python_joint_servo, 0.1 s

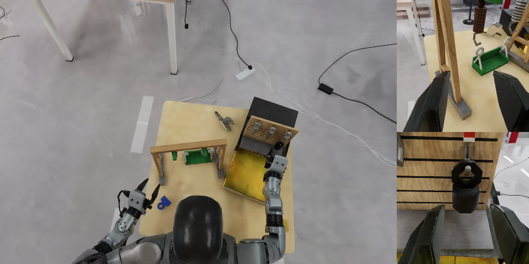R joints -20 -32 -6 -2 35 18 -14, 380 -296 115, 95 -25 -19, -25 -97 0, 42. L joints 62 77 14 -41 -50 -35 7, 206 182 161, 91 -38 -18, -39 -92 1, 42. Camera 9 22 1073, 42 1 -91, 7 -100 2
right.servo_j([-0.346, -0.550, -0.096, -0.028, 0.610, 0.316, -0.252])
right.gripper.move(0.042)
left.servo_j([1.077, 1.344, 0.248, -0.721, -0.879, -0.606, 0.119])
left.gripper.move(0.042)

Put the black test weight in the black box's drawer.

right.servo_j([-0.411, -0.566, -0.107, -0.021, 0.651, 0.412, -0.284])
